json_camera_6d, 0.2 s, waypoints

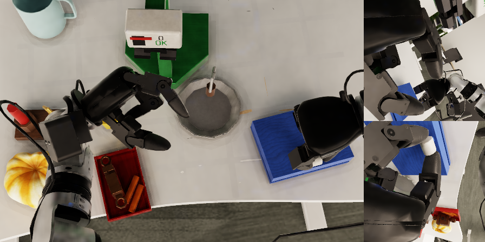R 218 60 746, 1 39 92, -91 38 -16, 17, tips 4 71 129, 2 96 125, -44 44 62. L -12 8 599, 87 49 7, -48 82 30, 39, tips 15 -57 131, 14 -102 134, -33 -36 59. Camera 777, 0 -35 -94
{"right": {"position": [0.218, 0.060, 0.746], "rotation": [0.414, 0.837, -0.358, -0.910, 0.384, -0.157], "gripper": 0.017, "thumb": [0.004, 0.071, 0.129], "index": [0.002, 0.096, 0.125], "middle": [-0.044, 0.044, 0.062]}, "left": {"position": [-0.012, 0.008, 0.599], "rotation": [-0.087, 0.299, -0.950, -0.484, 0.821, 0.302], "gripper": 0.039, "thumb": [0.015, -0.057, 0.131], "index": [0.014, -0.102, 0.134], "middle": [-0.033, -0.036, 0.059]}}

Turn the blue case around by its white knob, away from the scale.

{"right": {"position": [0.224, 0.066, 0.748], "rotation": [0.455, 0.807, -0.377, -0.890, 0.428, -0.160], "gripper": 0.044, "thumb": [0.003, 0.066, 0.131], "index": [0.001, 0.101, 0.126], "middle": [-0.044, 0.044, 0.062]}, "left": {"position": [-0.012, 0.008, 0.598], "rotation": [-0.088, 0.292, -0.952, -0.486, 0.822, 0.297], "gripper": 0.044, "thumb": [0.015, -0.059, 0.131], "index": [0.015, -0.100, 0.134], "middle": [-0.033, -0.036, 0.059]}}
